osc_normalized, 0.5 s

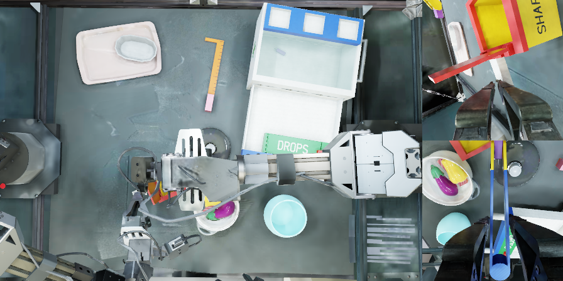R -19 -10 183, 1 -23 -97, 100 1 0, 21. L -91 149 107, 83 1 -56, -56 1 -83, 0. Camera 1 -1 861, 6 -3 -100, 0 -100 3

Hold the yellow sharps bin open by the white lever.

[-0.121, 0.083, -0.099, -0.003, -0.002, 0.001, 0.63, 0.000, 0.000, 0.000, 0.000, 0.000, 0.000, 1.00]
